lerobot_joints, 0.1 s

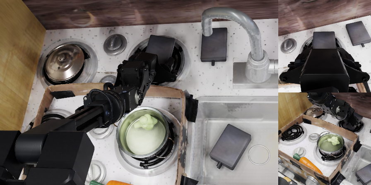R joints -1 14 40 1 -11 13, 369 -10 65, 73 -4 -69, -19 -97 -15, 48. Camera 9 -191 705, 41 28 -87, 9 -96 -26
{"j1.pos": -1.3, "j2.pos": 13.9, "j3.pos": 40.1, "j4.pos": 0.8, "j5.pos": -11.3, "j6.pos": 12.8, "grip.pos": 90}

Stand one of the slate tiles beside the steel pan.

{"j1.pos": -1.4, "j2.pos": 10.7, "j3.pos": 41.8, "j4.pos": 4.1, "j5.pos": -10.8, "j6.pos": 19.5, "grip.pos": 77}
